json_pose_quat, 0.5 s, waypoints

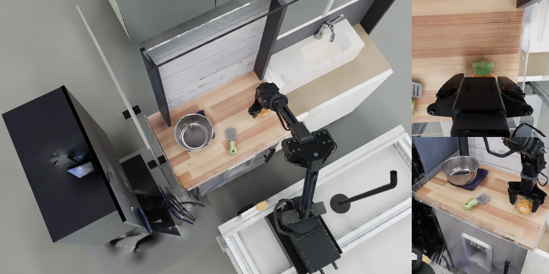R 326 -78 28, 1 -2 -100, -4 -100 2, 50. Camera 35 267 1152, 25 -13 -96, -47 -89 0
{"arm": {"position": [0.326, -0.078, 0.028], "rotation": [0.009, 1.000, -0.021, 0.006], "gripper": 0.050}}

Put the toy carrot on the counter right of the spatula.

{"arm": {"position": [0.321, -0.076, 0.088], "rotation": [0.008, 1.000, -0.026, -0.004], "gripper": 0.051}}
